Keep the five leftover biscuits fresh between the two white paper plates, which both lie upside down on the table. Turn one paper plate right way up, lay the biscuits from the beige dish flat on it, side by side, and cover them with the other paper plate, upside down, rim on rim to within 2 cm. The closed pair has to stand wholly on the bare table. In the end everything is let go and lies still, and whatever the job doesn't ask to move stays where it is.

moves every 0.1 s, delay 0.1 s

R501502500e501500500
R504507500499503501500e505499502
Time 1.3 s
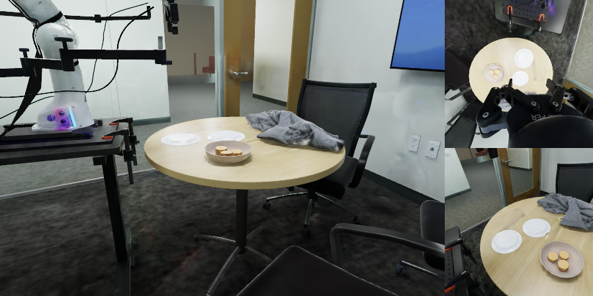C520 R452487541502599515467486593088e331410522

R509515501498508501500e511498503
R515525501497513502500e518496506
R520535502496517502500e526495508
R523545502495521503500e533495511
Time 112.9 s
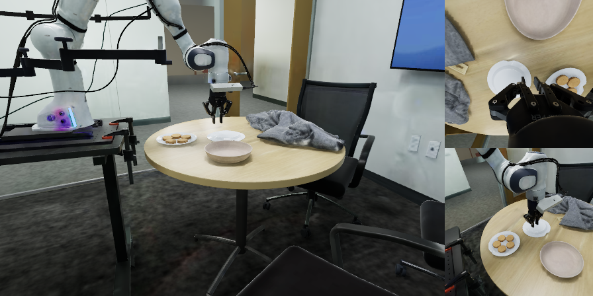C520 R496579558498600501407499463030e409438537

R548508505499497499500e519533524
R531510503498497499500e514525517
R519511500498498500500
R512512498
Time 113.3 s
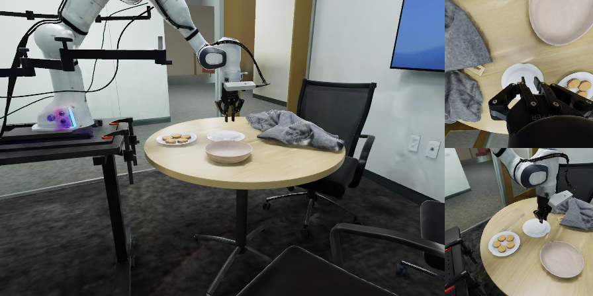C520 R508578560500600502408501461030e413444542

R508511497
R507510496
R506510497
R506509498
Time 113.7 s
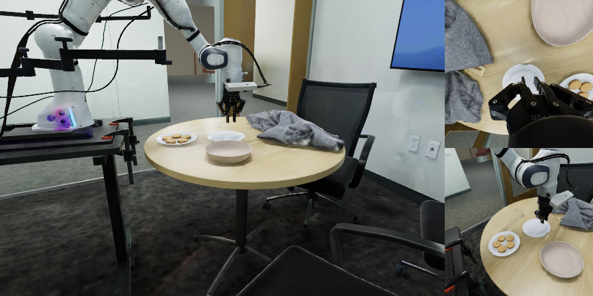C520 R509579560500600502408500461030e414445543

R504507499
R503504500
hold
hold
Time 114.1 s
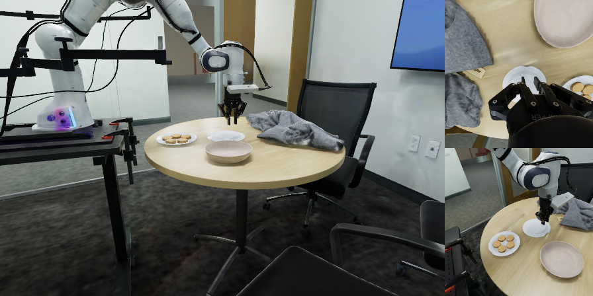C520 R511581560500600500408500460030e415448544

R499497499
R498498499
R498498500
R498498500
R498498500
R498498500
R498498500
R498498500
R502510492
R505521484
R506523483
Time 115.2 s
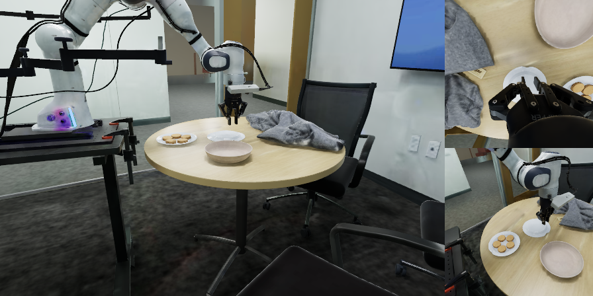C520 R511581559500600500408500460030e416448544

R509532487
R514534494
R517534500
R516532502
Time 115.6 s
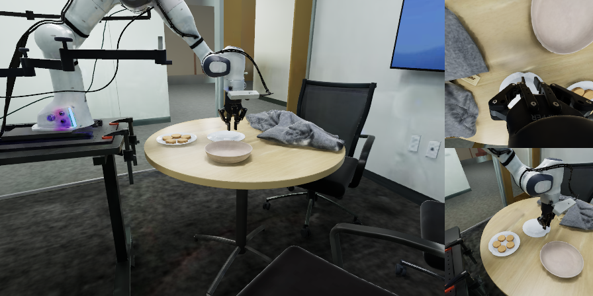C520 R511587555497600500408497461030e418452543

R515529502501499497500
R513525502501499497500
R512521502
R510518502
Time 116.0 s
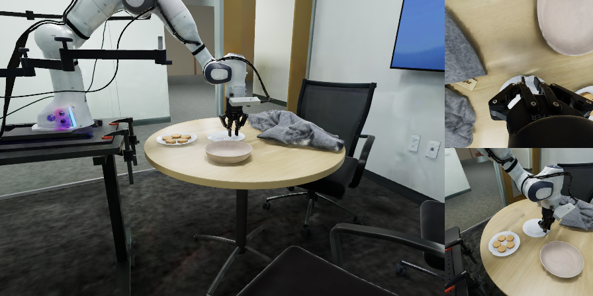C520 R512594555497600499408497460030e420457544

R508517502
R507515501
R505513501
R504512501
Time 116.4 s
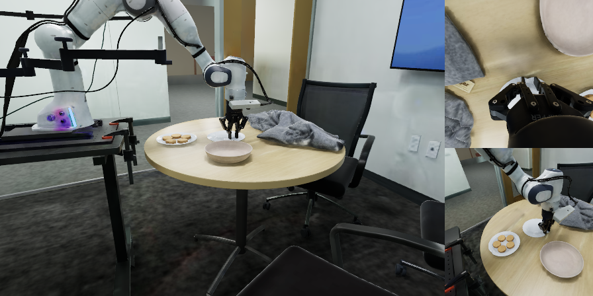C520 R512596555498600499408497460030e421459544

R504510501
R504509501
R504508501
R504508501
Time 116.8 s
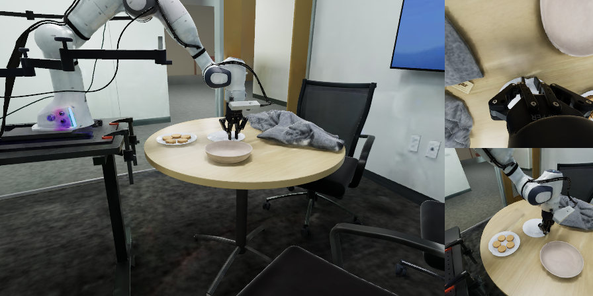C520 R512597555498600499408498460030e421459544

R504508501
R503507501
R502505501
R501502501
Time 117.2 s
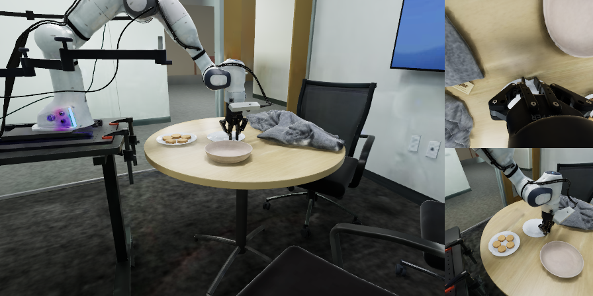C520 R512599555499600500408499460030e421460544

hold
hold
hold
hold
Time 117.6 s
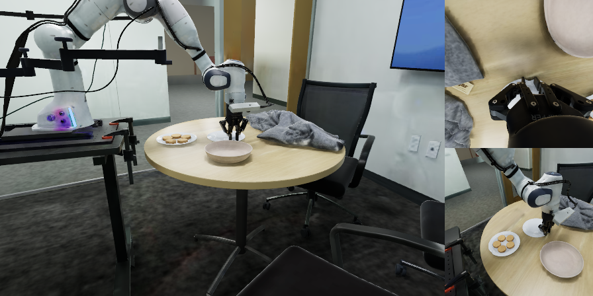C520 R513599555500600500408500460030e422460543

hold
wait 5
R499500505
R498499510499499500500
R497499518499497500500
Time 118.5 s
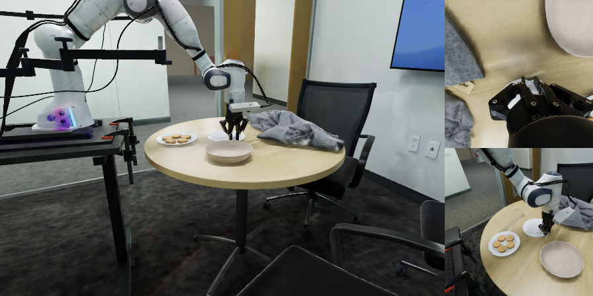C520 R513599556500600501408500460030e422460543

R496499525499496500500
R493499536499494500500
R491500543498492500500
R491500539498493500500
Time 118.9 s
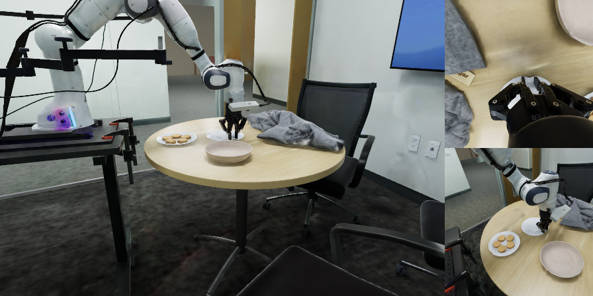C520 R512599563500600502410501456030e421460546

R489500540498492500500
R487501541498492500500
R488501535498493500500
R486502538497493501500
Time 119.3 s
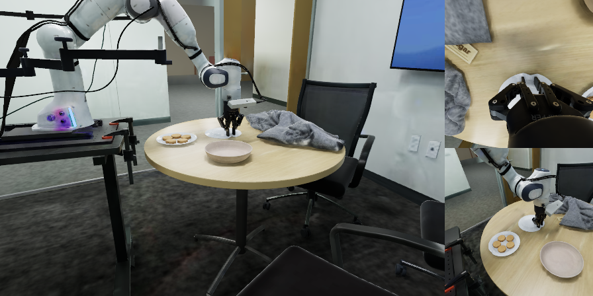C520 R509598576500600502414501449030e420460550

R483503541497493501500
R484503537497494501500
R482503539497494501500
R500500500500500500500
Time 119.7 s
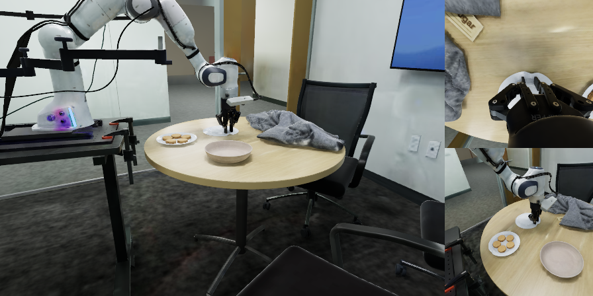C520 R507598585501600502417502444030e419460554

R500500500
R502500492
R502500492
R501500495
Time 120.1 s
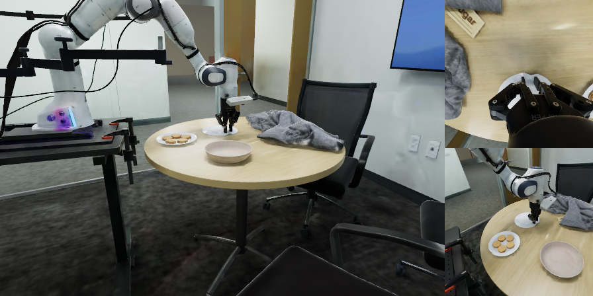C520 R507598586501600503418502443030e419460554

R500476498
R500451499
R499452499
R495460498
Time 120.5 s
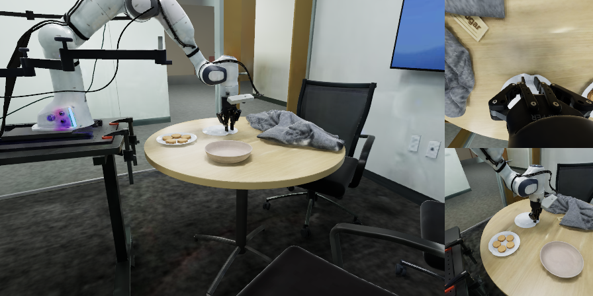C520 R509594586502600503418504443030e418458554

R490476496
R487489495499500503500
R488496495499500503500
R489496496
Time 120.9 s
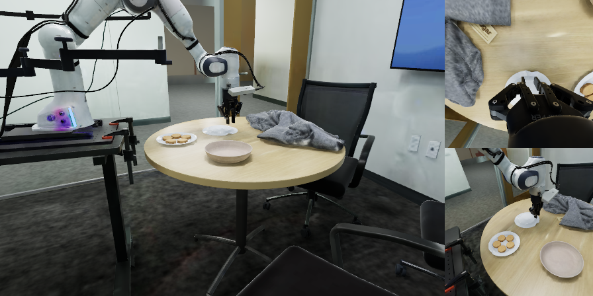C520 R509587586503600503418504443030e416454553

R492495497
R495493498
R498494498
R499496499
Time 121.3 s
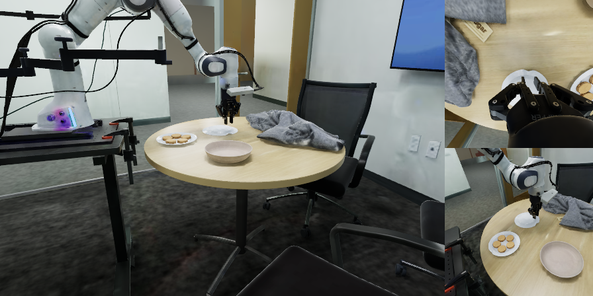C520 R507586585500600503418502443030e416453553

hold
hold
R501503499
R502502500
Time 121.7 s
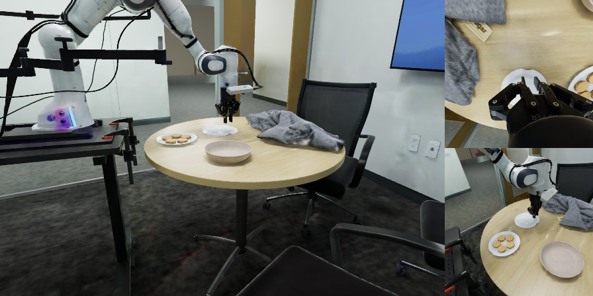C520 R507585585500600503418502443030e415451553

R502502500
R502502500
R502502501
R502502501
R502502501
R502502501
R498496506499500500500e497498504
R490486515498501500500e490489511
R485481519497501500500e486485514
R486481517497501500500e486485512
R487484509497501501500
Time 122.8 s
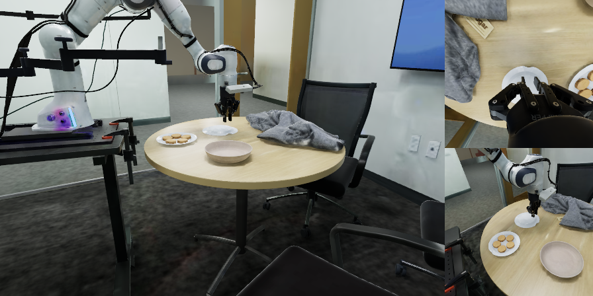C520 R505584589500600502418502443030e414451554

R490489500497502501500
R493493494498502501500
R494495494
R494495496
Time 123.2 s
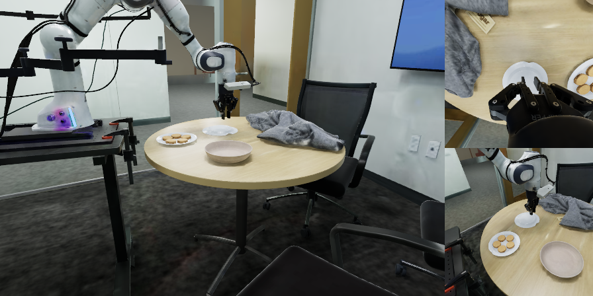C520 R504582591500600501418501443030e413449556

R495495498
R496495500
R498497500
hold
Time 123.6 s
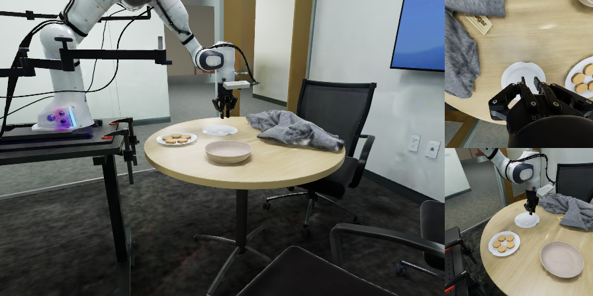C520 R503581590500600501417500444030e412448556

hold
hold
R501502500
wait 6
R507508494500500500512
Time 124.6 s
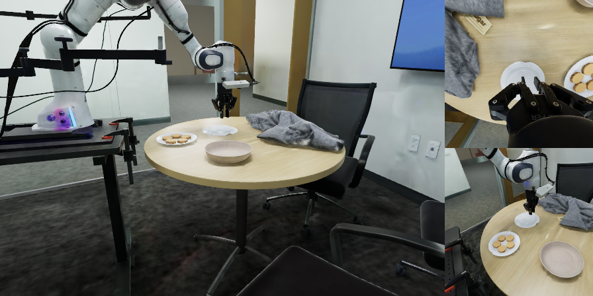C520 R502580590499600500417500444030e411447556

R513514488500501500512
R519520482500502500510
R524525479
R525531485
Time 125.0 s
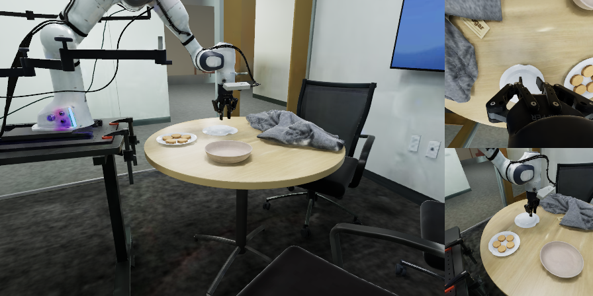C520 R503583586499600499416499445042e413449556

R523533493
R520532500
R516529504
R514525505
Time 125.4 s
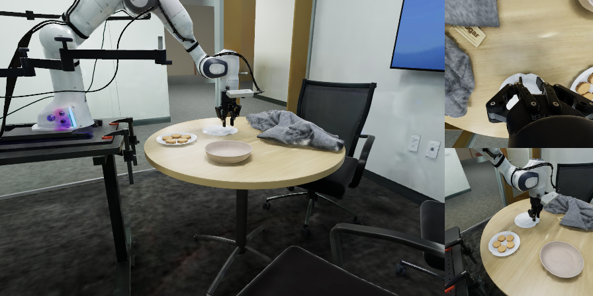C520 R507591583498600498415498447042e416455555

R512520504502498498500
R511516504502498498500
R509514503502499498500
R508513503502499498500
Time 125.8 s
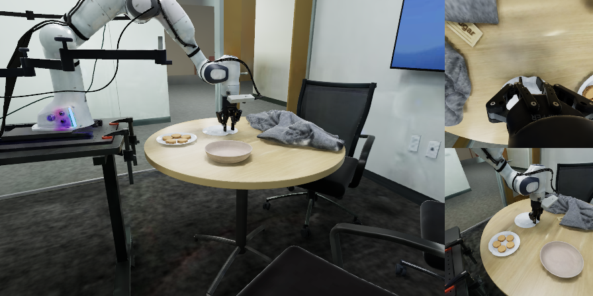C520 R508596583498600498415497447042e418460556

R507511503502499498500
R505510502
R504508502
R504506502
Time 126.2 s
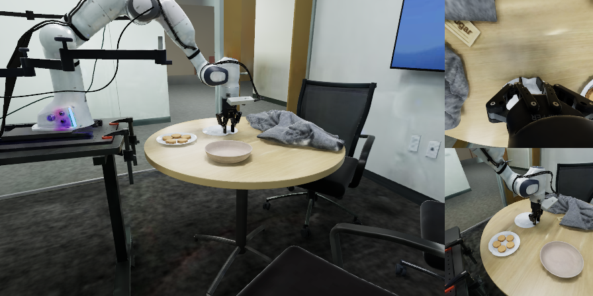C520 R507598583498600498415498447042e419461556

R504505502
R504504502
R504504502
R504504502
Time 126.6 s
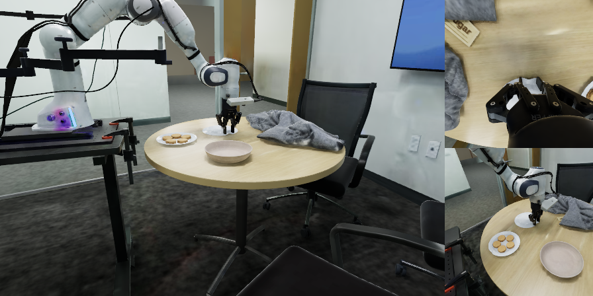C520 R507599583499600498415498447042e419462556

R503503502
R502503501
R501501501
hold
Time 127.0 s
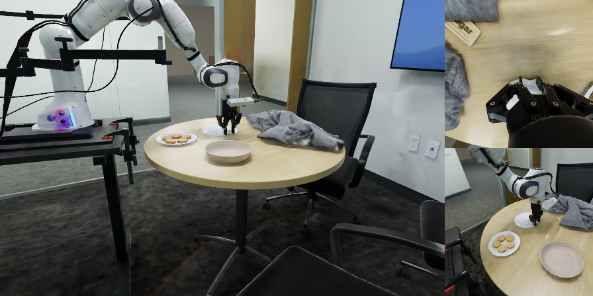C520 R508600583500600499416499446042e419462556

hold
hold
hold
hold
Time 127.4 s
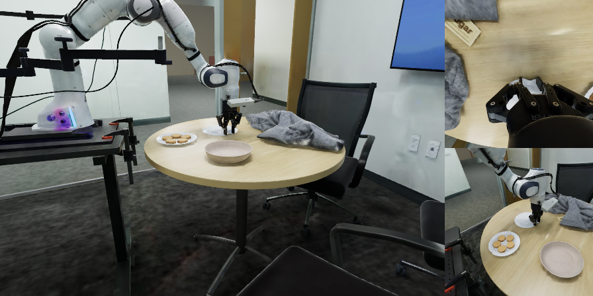C520 R508600583500600500416500446042e419462555

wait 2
R499499506500499500500
R497499510500498500500
R494499517500497500500
R492499522499496500500
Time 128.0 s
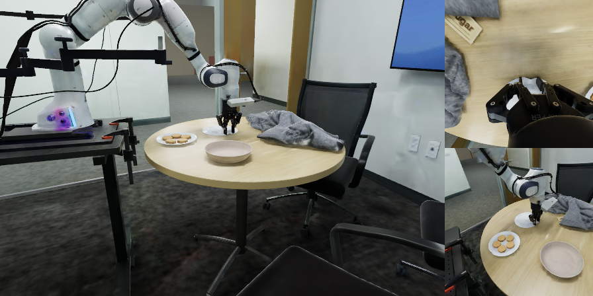C520 R508600585500600501416500445042e419462556

R488499532499494500500
R484500539498492500500
R484500537498492500500
R482501537497492500500
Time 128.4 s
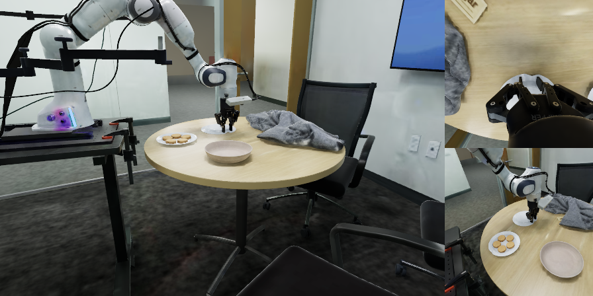C520 R505599594500600502419501441042e418462558

R479502538497492500500
R480502532497492500500
R479502533496492500500
R477503533496492500500
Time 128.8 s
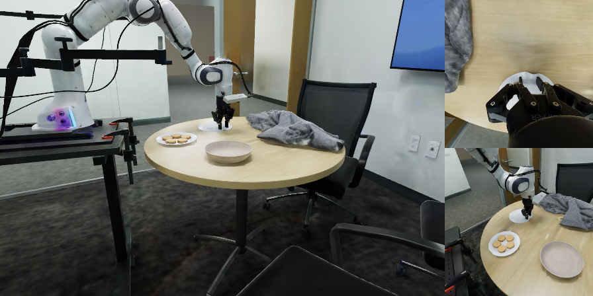C520 R500599607500600503424502435042e416462563

R478503530496493500500
R476504532496493500500
R474504533496493500500
R475504529496494500500
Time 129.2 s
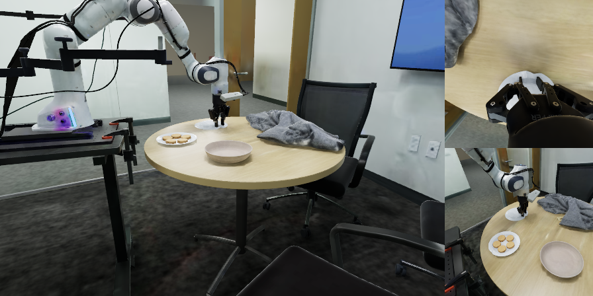C520 R495598617500600503430502429042e414462568

R472505531496494500500
R470506532496494500500
R471506529496494500500
R471507526496495500500
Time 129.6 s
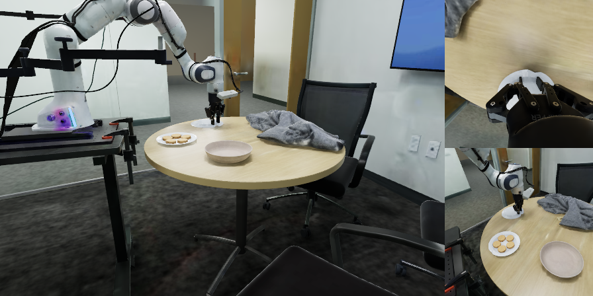C520 R489598628500600503435502424042e411462571

R473507522496496500500
R476507517496497500500
R479507513496497500500
R481508510496498501500
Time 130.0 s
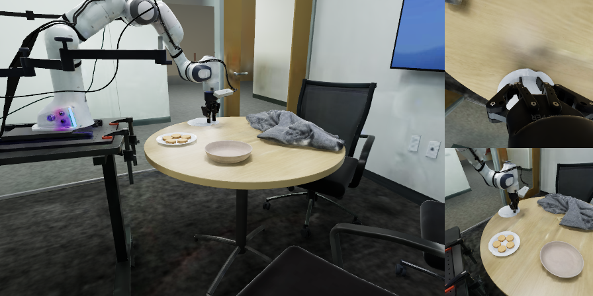C520 R484597636500600503439503420042e409462575

R482508508496498501500
R485508504496499501500
R485508503496499500500
R485508503496499500500
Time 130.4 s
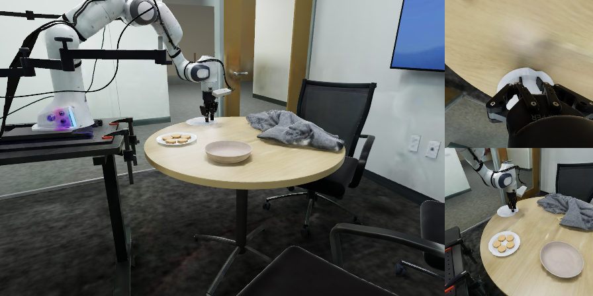C520 R481597639500600503442503419042e408462576

R484508504496499500500
R483508505496499501500
R485508504496500501500
R486508501496500501500
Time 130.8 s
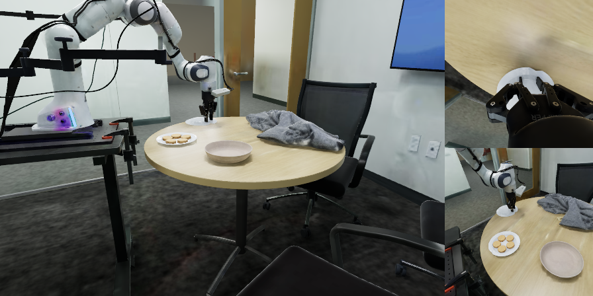C520 R480597640500600503443503418042e408462577

R488508499496501500500
R489508498496501500500
R489508497496501500500
R490508497496501500500
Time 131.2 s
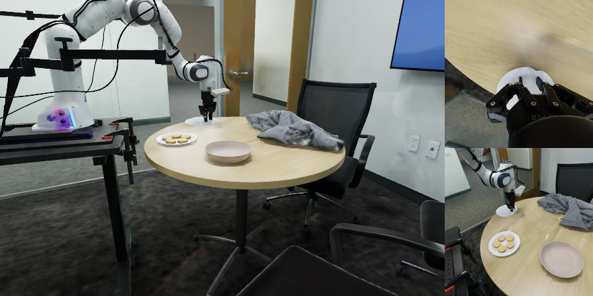C520 R479597641500600503443503418042e408462577

R490508497496501501500
R490508497497501501500
R490508497497501501500
R490508497497501501500
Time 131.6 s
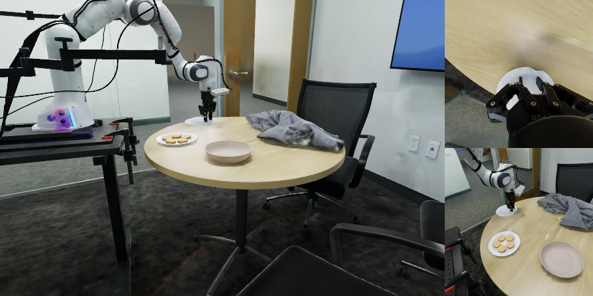C520 R479597641501600503443503418042e408462577

R490508497497501501500
R490508497497501501500
R490508497497501501500
R490508496497501501500
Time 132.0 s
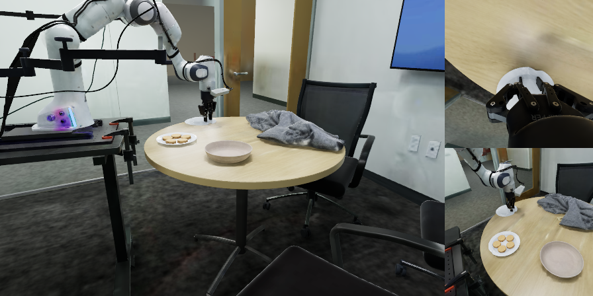C520 R479597641501600502443502418042e407462577

R491504496497501501500
R491500496497501501500
R491488496497500501500
R491476496497500501500
R488471500499506495500
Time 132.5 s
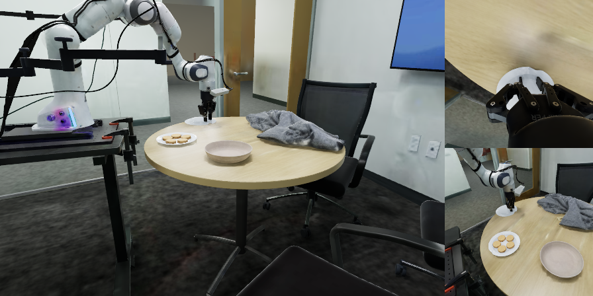C520 R478597642500600502443502418042e407461577

R488467502501511489500
R486468503502515483488
R484471502502517480488
R481476502503518478490
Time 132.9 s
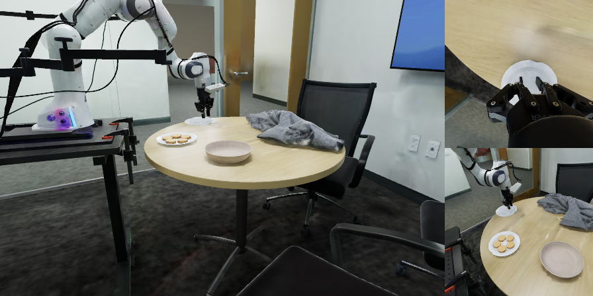C520 R475592646510599504436509424035e402456580

R480478502504519478500
R480481502504519478500
R481481503505519478500
R483481504505519478500
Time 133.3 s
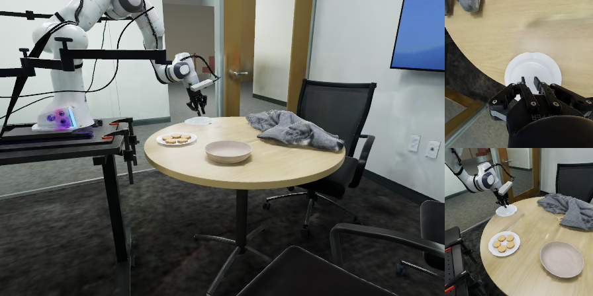C520 R469590649531595503427526437030e387452590

R485483507505519478500
R486486509506519477500
R488488511506518477500
R490489512507518476500
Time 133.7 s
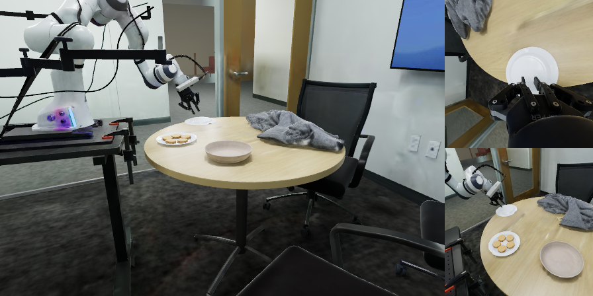C520 R461587652549587499423543453030e365455601

R491489513507518476500
R493490514507518476500
R493491513506519476500
R494492514506519475500
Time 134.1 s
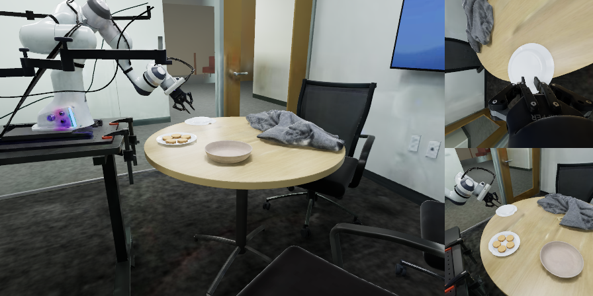C520 R454587655565576493427560469030e341467609

R494493517506518475500
R494495518506518475500
R494497519507518475500
R494500519507518475500
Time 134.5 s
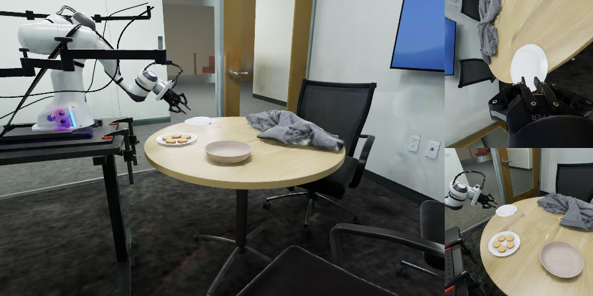C520 R449588657577561482437576485030e324484608

R493501519507518475500
R493503519506516477500e502548496
R494503518505514479500e512536499
R496500517505512482500
